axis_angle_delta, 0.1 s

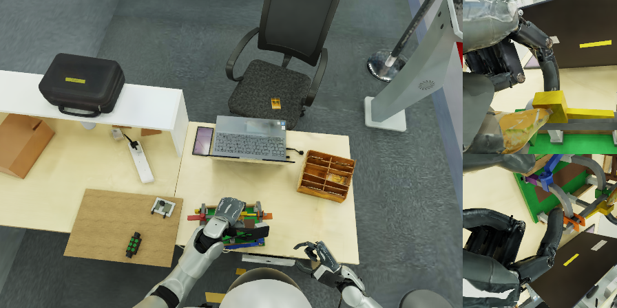R 257 -182 237, 4 95 -30, 92 9 39, 37, tips 26 106 128, 18 149 137, 2 107 74, -19 110 78, -39 109 74. L 405 2 193, 11 -24 -97, -99 6 -13, 13, tips 56 -118 110, 56 -139 128, 28 -105 68, 7 -114 72, -12 -119 68. Camera 74 43 1320, 46 1 -89, 5 -100 1

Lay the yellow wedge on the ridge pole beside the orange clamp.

right position: 0.0 0.0 0.0; gripper: 4.0; thumb: 0.0 0.1 0.0; index: 0.0 -0.1 0.0; ring: 0.0 0.0 0.0
left position: 0.2 -0.1 -0.4; rotation: -0.73 0.68 0.07 0.8; gripper: 0.0; thumb: 0.0 0.0 0.0; index: 0.0 0.0 0.0; ring: 0.0 0.0 0.0; little: 0.0 0.0 0.0
